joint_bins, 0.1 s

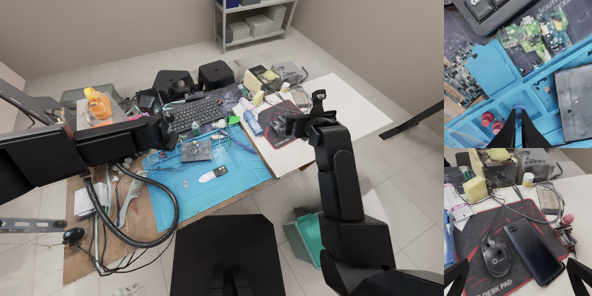R joints -1 10 -2 -110 -2 2 54, 555 -270 158, 84 -9 -54, 0 -99 16, 99. L joints 48 -41 -84 93 74 42 -60, 518 226 28, 8 0 -100, -19 -98 -1, 5. Torso joints 60. Base. Camera 217 23 565, 48 -2 -87, -3 -100 0

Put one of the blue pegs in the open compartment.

128 128 128 128 128 128 128 253 128 128 128 126 128 127 129 6 128 128 128 128
